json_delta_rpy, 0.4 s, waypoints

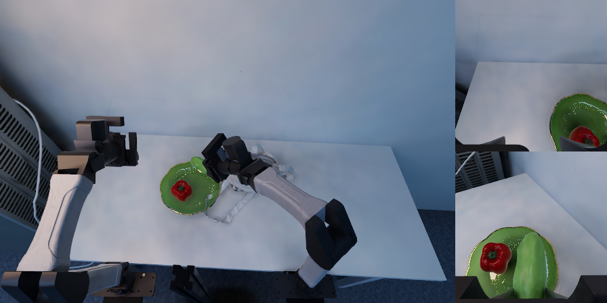R 352 19 174, 43 69 -58, 85 -53 -1, 37. L 338 298 277, 73 -1 -69, -1 -100 0, 74. Camera -87 -28 936, 57 -1 -82, 1 -100 2

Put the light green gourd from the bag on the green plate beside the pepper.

{"right": {"position": {"x": 12.9, "y": 29.7, "z": -95.3}, "rotation": {"roll": 0.6, "pitch": -0.6, "yaw": -3.9}, "grip": 0.00}, "left": {"position": {"x": 0.0, "y": 0.0, "z": -0.3}}}
